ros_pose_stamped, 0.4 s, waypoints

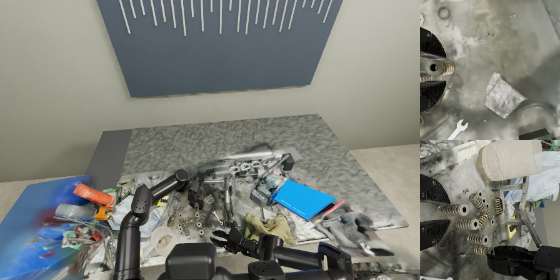R 286 -82 80, 45 76 -47, 85 -52 -2, 22. L 476 7 65, 0 0 -100, -34 -94 0, 32. Camera -83 -59 1214, 70 -3 -71, -6 -100 -2
right_pose: {position: {x: 0.2859, y: -0.0820, z: 0.0796}, orientation: {x: -0.750, y: -0.414, z: -0.446, w: 0.260}}
right_gripper: {position: 0.0225}
left_pose: {position: {x: 0.4755, y: 0.0070, z: 0.0655}, orientation: {x: -0.985, y: 0.171, z: 0.002, w: 0.000}}
left_gripper: {position: 0.0321}

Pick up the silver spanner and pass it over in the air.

right_pose: {position: {x: 0.3059, y: -0.0844, z: 0.1085}, orientation: {x: -0.819, y: -0.401, z: -0.354, w: 0.206}}
right_gripper: {position: 0.0167}
left_pose: {position: {x: 0.4643, y: 0.0169, z: 0.1014}, orientation: {x: -0.983, y: 0.177, z: 0.012, w: -0.041}}
left_gripper: {position: 0.0334}
